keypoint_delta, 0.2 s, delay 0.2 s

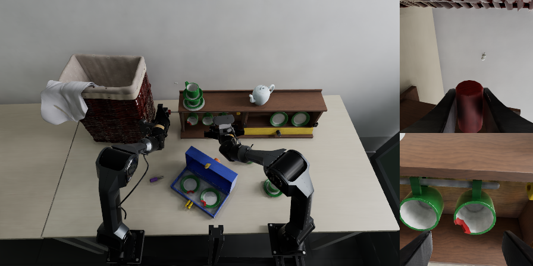R 73 855 605, -4 50 87, 100 0 5, 65. L -181 847 678, 5 31 95, 0 -95 31, 23. Camera 998, -2 83 55, 100 3 0

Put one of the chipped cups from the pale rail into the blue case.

R500510522514496507505498499 L491500500494510496494490503
